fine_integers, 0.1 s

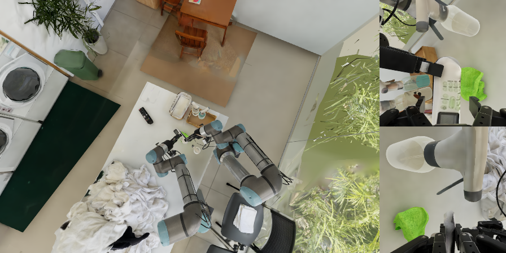R 370 -160 158, 49 54 -68, 24 67 71, 18. L 432 -142 169, -24 -66 -71, 25 66 -71, 73. Camera 300 -69 1551, 7 -14 -99, -89 -46 0
37019,-16000,15756,5915,25015,9827,1785,43203,-14169,16930,-4905,-27437,11359,7302

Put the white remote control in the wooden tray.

37027,-16022,15764,5927,25002,9816,44,45285,-8430,22993,-4908,-27434,11368,7364
